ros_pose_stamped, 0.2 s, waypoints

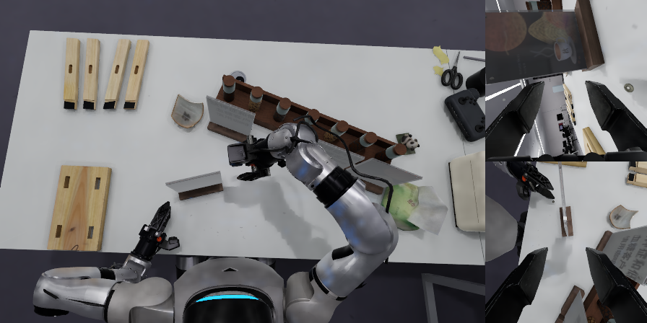R 274 -24 238, -8 51 -86, 99 11 -3, 50. L 192 161 78, 89 -40 -20, -16 14 -98, 55. Camera 155 2 849, 20 -5 -98, -2 -100 5
right_pose: {position: {x: 0.2738, y: -0.0244, z: 0.2378}, orientation: {x: -0.644, y: -0.716, z: -0.169, w: 0.209}}
right_gripper: {position: 0.0497}
left_pose: {position: {x: 0.1918, y: 0.1614, z: 0.0779}, orientation: {x: -0.399, y: 0.664, z: -0.519, w: 0.361}}
left_gripper: {position: 0.0554}

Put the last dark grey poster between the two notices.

right_pose: {position: {x: 0.2682, y: 0.0100, z: 0.2323}, orientation: {x: -0.621, y: -0.725, z: -0.186, w: 0.232}}
right_gripper: {position: 0.0508}
left_pose: {position: {x: 0.1913, y: 0.1606, z: 0.0777}, orientation: {x: -0.399, y: 0.665, z: -0.519, w: 0.359}}
left_gripper: {position: 0.0564}
